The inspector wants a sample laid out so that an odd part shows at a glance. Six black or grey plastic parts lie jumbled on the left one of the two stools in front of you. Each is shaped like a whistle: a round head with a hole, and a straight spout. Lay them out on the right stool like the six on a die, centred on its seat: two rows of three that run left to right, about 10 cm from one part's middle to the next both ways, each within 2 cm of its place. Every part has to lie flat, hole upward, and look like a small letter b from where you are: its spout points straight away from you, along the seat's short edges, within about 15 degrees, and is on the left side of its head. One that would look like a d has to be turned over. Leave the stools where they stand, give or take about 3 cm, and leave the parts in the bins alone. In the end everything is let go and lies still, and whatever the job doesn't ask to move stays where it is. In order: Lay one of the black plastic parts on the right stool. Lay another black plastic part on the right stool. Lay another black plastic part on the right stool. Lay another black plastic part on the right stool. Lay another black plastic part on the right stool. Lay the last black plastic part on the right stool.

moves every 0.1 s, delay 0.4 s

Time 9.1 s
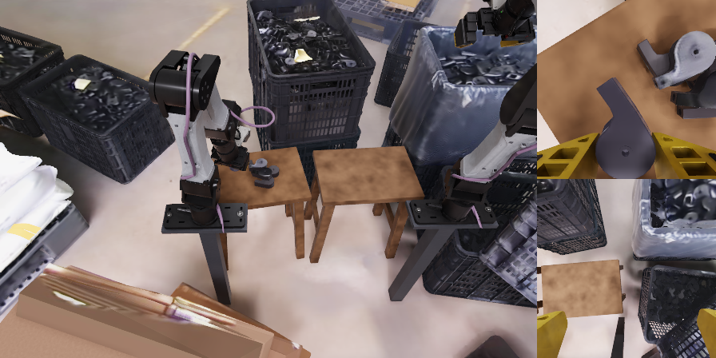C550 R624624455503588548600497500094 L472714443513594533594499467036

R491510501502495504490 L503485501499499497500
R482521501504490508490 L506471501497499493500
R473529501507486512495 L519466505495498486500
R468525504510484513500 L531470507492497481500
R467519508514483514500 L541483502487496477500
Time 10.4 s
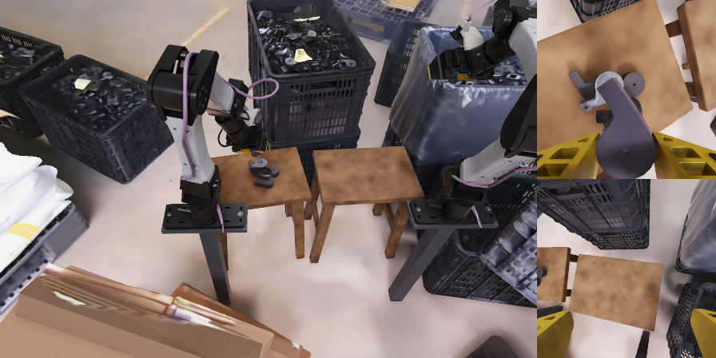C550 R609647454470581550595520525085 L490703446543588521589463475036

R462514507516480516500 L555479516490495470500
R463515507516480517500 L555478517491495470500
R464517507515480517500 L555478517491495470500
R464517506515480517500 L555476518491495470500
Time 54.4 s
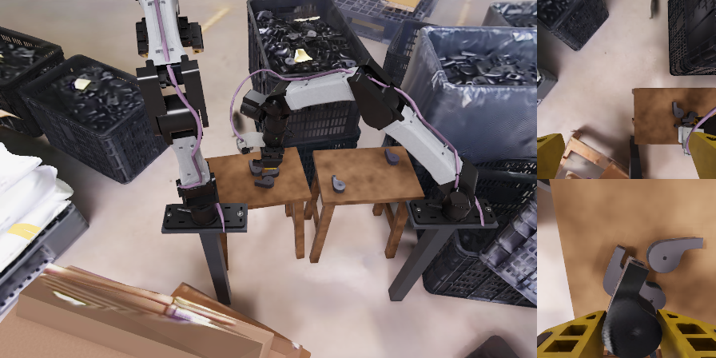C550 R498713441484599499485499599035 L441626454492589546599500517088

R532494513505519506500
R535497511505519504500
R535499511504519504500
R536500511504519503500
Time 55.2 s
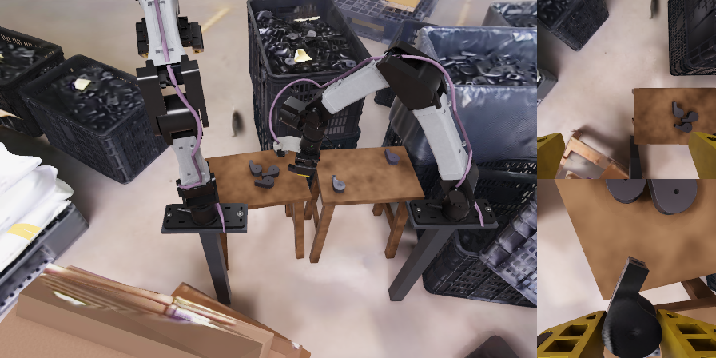C550 R526715435487599500512502599035 L441626454492589546599500517088

R539501509504519502500
R540501509504519502500
R541501509504519502500
R541501508504519501500
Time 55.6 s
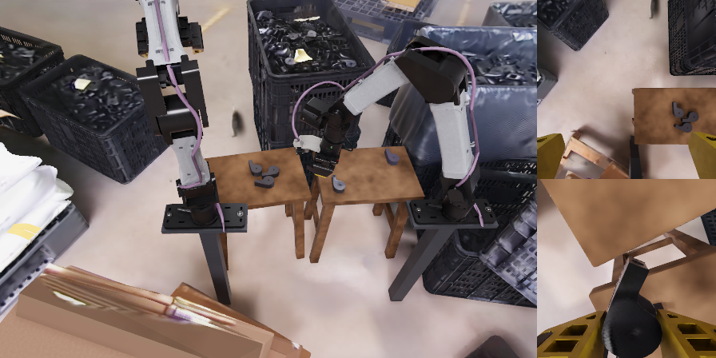C550 R540715435487599503529501596035 L441626454492589546599500517088

R541501508504518501500
R542502507504518501500
R543503507504518500500
R543503506504518500500
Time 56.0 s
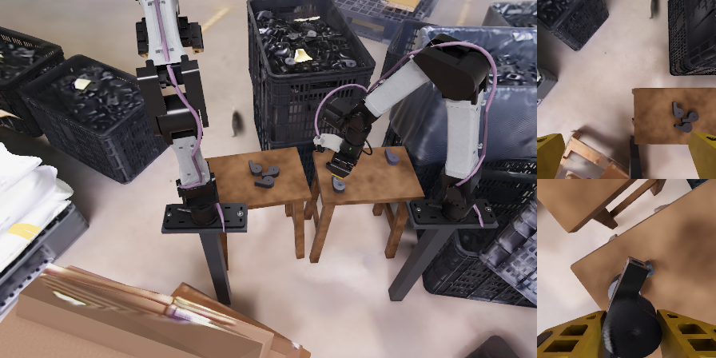C550 R554716435488599506545500589035 L441626454492589546599500517088

R543502506504517500500
R544502506504517500500
R545502505504517500500
R545503504503517499500
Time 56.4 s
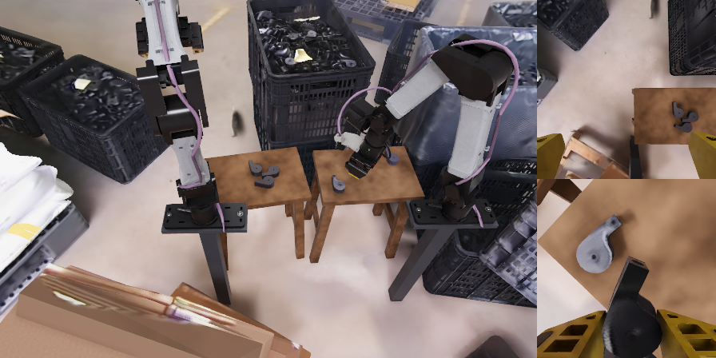C550 R568716434488599508560500580035 L441626454492589546599500517088

R545504503503516499500
R545505503503515498500
R543506502503513498500
R531505502503509498500
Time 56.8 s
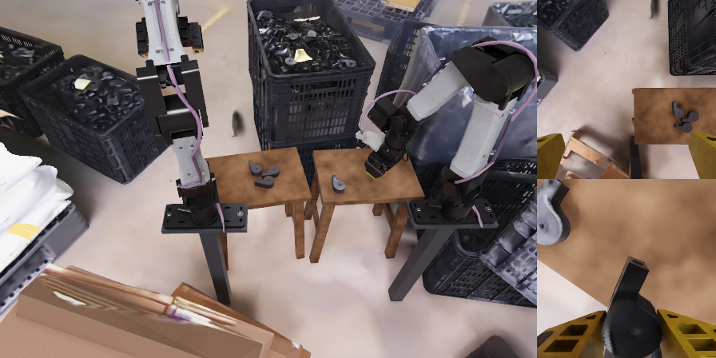C550 R582716434490599511574500567035 L441626454492589546599500517088

R523510503503507498500
R519513503503506499500
R519516502502507498500
R518517500501507498500
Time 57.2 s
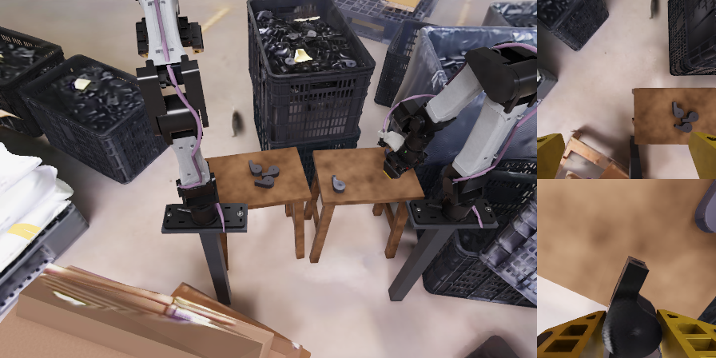C550 R595718434493599513585499552035 L441626454492589546599500517088

R511516500501504498500
R507514501
R505513501
R505513501
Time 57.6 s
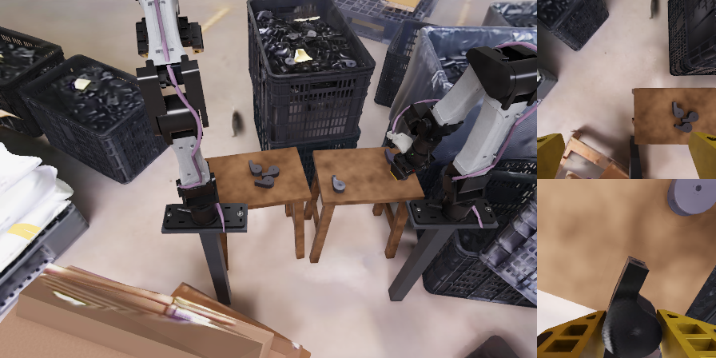C550 R600721434494599515589499545035 L441626454492589546599500517088

R505513500
R506514498
R506511498
R506508498
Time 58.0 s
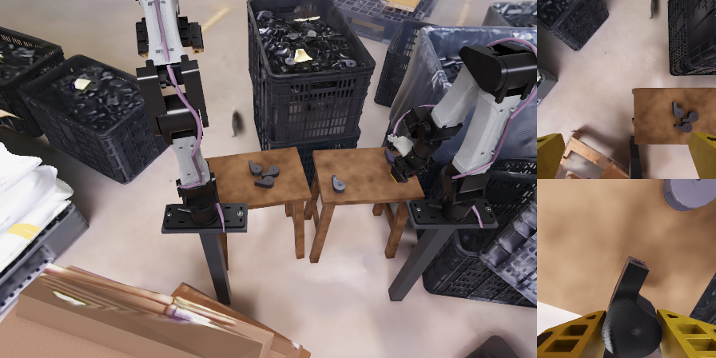C550 R601724435494599516590498544035 L441626454492589546599500517088

R506505498
R506504497
R506505496
R505504496
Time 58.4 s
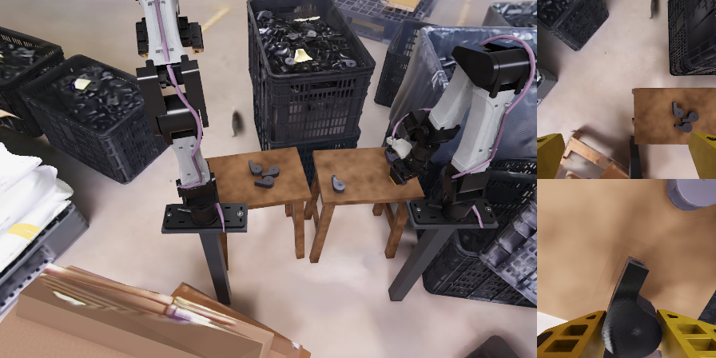C550 R601727435494599516590498544035 L441626454492589546599500517088

R504503497
R502501499
hold
hold
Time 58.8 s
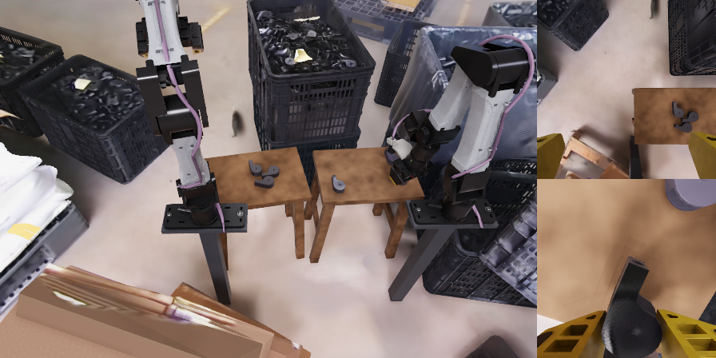C550 R602727435494598516590498543035 L441626454492589546599500517088

hold
R500504500
R501507500
R501509500
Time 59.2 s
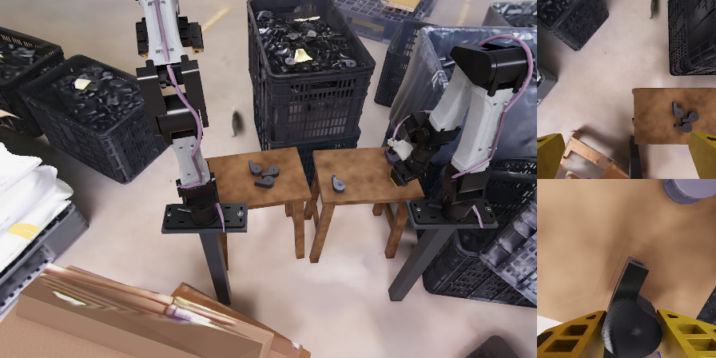C550 R602728434495599516590497543035 L441626454492589546599500517088

R501508502
R500507503
R500507503
R499505503
R499503503
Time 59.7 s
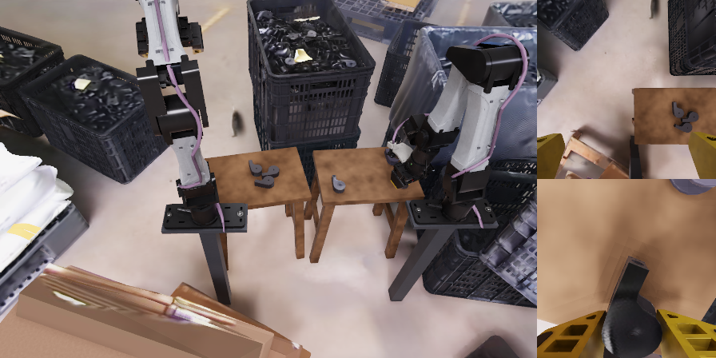C550 R603730433496599515590497543035 L441626454492589546599500517088

R499501503
R500500502
hold
hold
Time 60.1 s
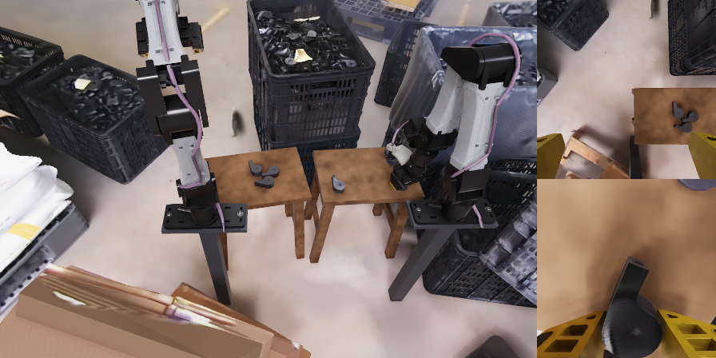C550 R603732434496599515590497543035 L441626454492589546599500517088

hold
hold
R500500500499501501527 L506513499498498498467
R500500500500500501527 L513525498497497498467
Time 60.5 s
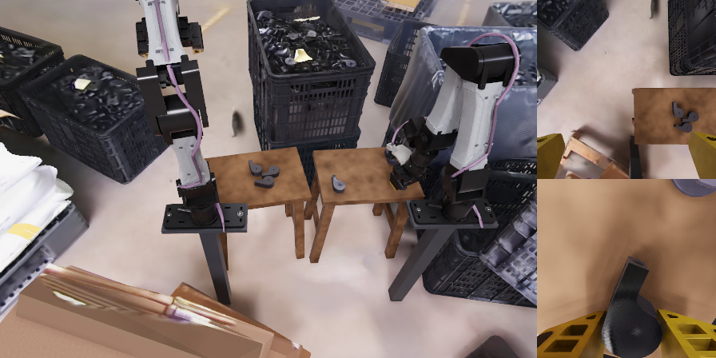C550 R603732434496599516590497543035 L441626454492589546599500517088

R500493499500500500517 L518535498496495497483
R500487497 L519533499497493497500
R500476496 L517529501499491498500
R501467495 L516529501500490498500
R502461491 L515529501500490498500
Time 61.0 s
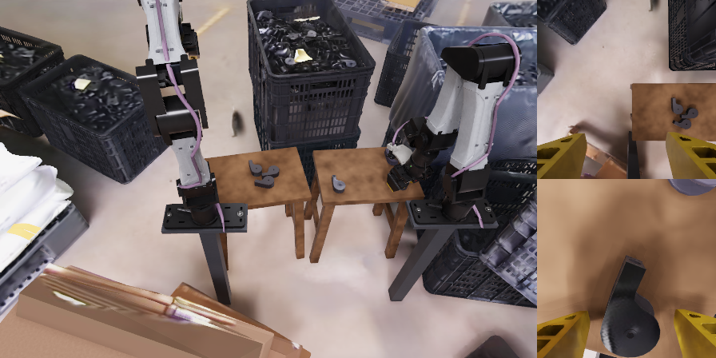C550 R603732434496599516590497543061 L443632453494591541599499517056

R504459485496500500500 L514528501500490498500
R504470481493500499500 L509518503501491499500
R504485482492500499500 L511519502501491499500
R501496486493500499500 L513524502500491499500
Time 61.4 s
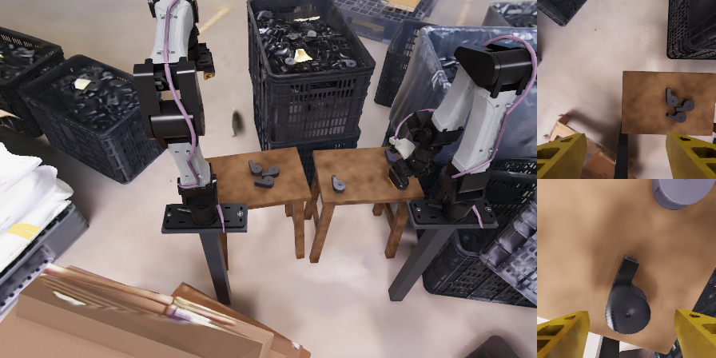C550 R603725436495598520590496543061 L450645452495594534598498521056

R500498491495500500500 L516532500498491498500
R499497498 L517534500497491498500
R499497501 L516535501497490498500
R498496503 L517537502496490498500
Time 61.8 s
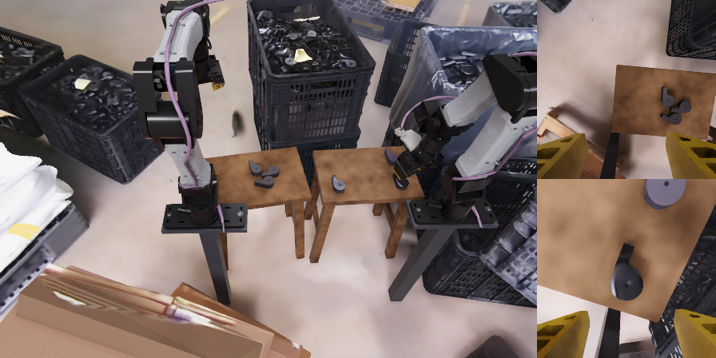C550 R604716433496598519590496542061 L455653452494595532596497527056

R498496504 L517537501496490498500
R498496504 L517537502497490498500
R498497503 L517536501497490498500
R499499501 L518537501497490498500
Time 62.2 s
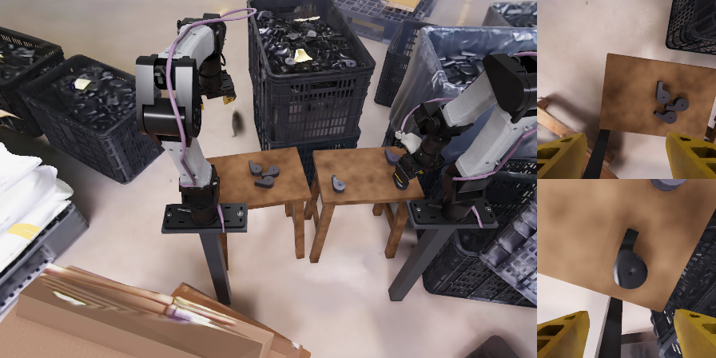C550 R605716430496599515590497543061 L461665451495596526595496532056

L518537501496490498500
L519537501496490498500
L519537500496490497500
L520537499496491497500
